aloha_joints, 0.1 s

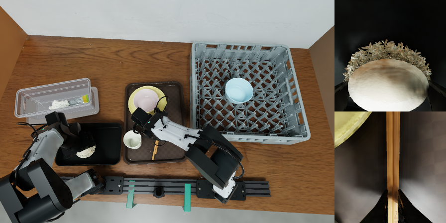R joints 54 112 68 -42 7 61, 229 18 18, 14 -2 -99, -14 -99 0, 12. L joints 30 79 33 -45 0 2, 153 345 26, -1 -1 -100, 49 -87 0, 79. Camera 35 -22 841, 35 0 -94, 4 -100 1
[0.528, 1.379, 0.579, -0.789, -0.003, 0.031, 0.83, 0.941, 1.962, 1.183, -0.726, 0.123, 1.061, 0.12]

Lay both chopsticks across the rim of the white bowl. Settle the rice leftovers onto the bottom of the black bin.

[0.575, 1.158, 0.538, -0.770, 0.083, 0.264, 0.72, 0.946, 1.971, 1.181, -0.736, 0.121, 1.059, 0.02]
